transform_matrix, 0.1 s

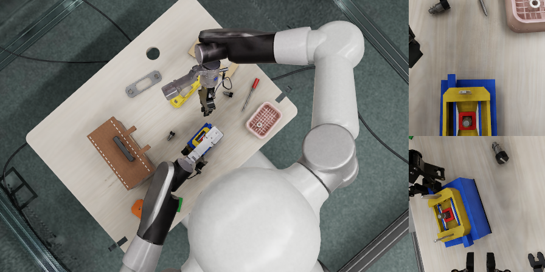R 303 -136 103, -36 43 -83, 83 -25 -49, 14. L 215 -20 59, 4 -34 -94, -100 -9 -1, 14. Camera 182 -22 1421, 5 -4 -100, -67 -74 0
right matrix: 0.419 0.835 -0.358 0.303 0.868 -0.252 0.429 -0.136 0.268 -0.490 -0.830 0.103; gripper: 0.014
left matrix: 0.083 -0.996 0.038 0.215 -0.937 -0.090 -0.339 -0.020 0.341 -0.007 -0.940 0.059; gripper: 0.014

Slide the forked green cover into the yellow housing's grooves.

right matrix: 0.417 0.836 -0.357 0.303 0.868 -0.251 0.428 -0.136 0.268 -0.488 -0.831 0.103; gripper: 0.013
left matrix: 0.081 -0.996 0.036 0.214 -0.937 -0.088 -0.339 -0.016 0.341 -0.006 -0.940 0.069
